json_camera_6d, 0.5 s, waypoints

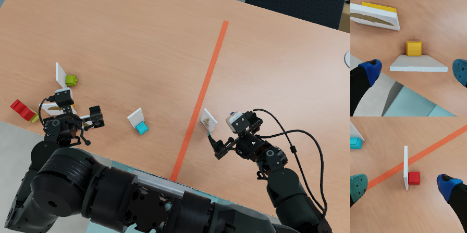R 136 26 935, -54 -45 71, 78 -59 21, 87. L -292 8 982, -7 -12 99, 97 -24 4, 92. Camera 1050, 0 -27 -96
{"right": {"position": [0.136, 0.026, 0.935], "rotation": [-0.324, -0.670, -0.668, 0.779, -0.589, 0.214], "gripper": 0.087}, "left": {"position": [-0.292, 0.008, 0.982], "rotation": [-0.233, -0.963, -0.137, 0.970, -0.241, 0.042], "gripper": 0.092}}

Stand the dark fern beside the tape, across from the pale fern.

{"right": {"position": [0.136, 0.026, 0.935], "rotation": [-0.325, -0.671, -0.666, 0.779, -0.589, 0.214], "gripper": 0.088}, "left": {"position": [-0.292, 0.009, 0.987], "rotation": [-0.230, -0.964, -0.130, 0.971, -0.237, 0.039], "gripper": 0.023}}
